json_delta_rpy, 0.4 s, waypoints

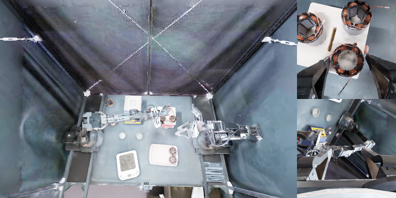R -3 -172 392, 2 89 -46, -53 40 75, 65. L 145 -109 143, 15 -61 -78, -97 -25 1, 65. Camera -178 5 1151, 44 0 -90, 2 -100 1

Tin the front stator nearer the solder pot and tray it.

{"right": {"position": {"x": 0.1, "y": 0.0, "z": -0.2}}, "left": {"position": {"x": 0.2, "y": -1.0, "z": -10.1}, "rotation": {"roll": 0.7, "pitch": 0.0, "yaw": -0.4}, "grip": 0.67}}
